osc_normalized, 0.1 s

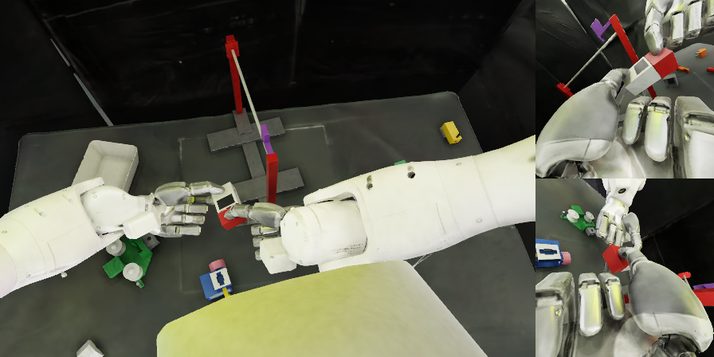R 379 60 189, 29 92 -28, 11 26 96, 26, tips -49 -78 198, -46 -112 197, -27 -77 97, -7 -79 92, 11 -86 81. L 432 73 179, -12 -95 27, -16 -25 -95, 26, tips -47 76 195, -48 112 195, -27 78 98, -5 80 94, 13 86 84. Camera 171 32 800, 41 -7 -91, -17 -99 0

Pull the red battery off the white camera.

[-0.021, -0.008, 0.007, 0.000, 0.000, 0.000, 1.00, 0.000, 0.000, 0.000, 0.000, 0.000, 0.000, 0.000, 0.000, 0.000, 0.000, 0.000, 0.000, 0.000, 0.000, 0.000, 0.000, 0.000, 0.000, 0.000, 0.000, 0.000, 1.00, 0.000, 0.000, 0.000, 0.000, 0.000, 0.000, 0.000, 0.000, 0.000, 0.000, 0.000, 0.000, 0.000, 0.000, 0.000]
